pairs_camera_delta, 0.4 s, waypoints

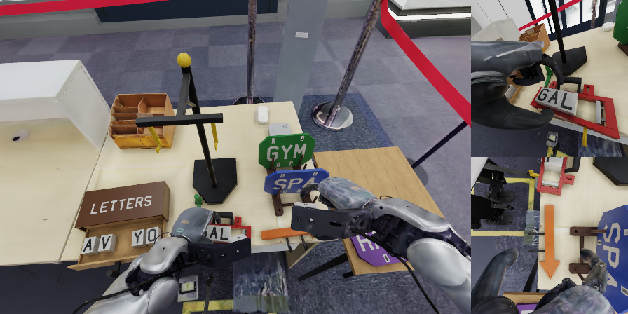R 170 126 478, -29 57 77, -10 -82 56, 77, tips 72 59 132, 64 161 132, 38 110 68, 21 117 74, -1 120 70. L -52 208 569, 33 50 80, -3 85 -53, 50, tips 54 -88 138, 45 -157 139, 17 -115 74, -1 -124 83, -22 -128 77. Camera 638, -3 -58 -82

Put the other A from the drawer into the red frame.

R: grip=+1 thumb thumb_x=+0 thumb_y=+0 thumb_z=+0 index index_x=+0 index_y=+0 index_z=+0 | L: position x=-157 y=+4 z=-13 rotation rx=-1.2 ry=-1.1 rz=-1.9 grip=+2 thumb thumb_x=+0 thumb_y=+0 thumb_z=+0 index index_x=+0 index_y=-1 index_z=+0 ring ring_x=+0 ring_y=+0 ring_z=+0 little little_x=+0 little_y=+0 little_z=+0
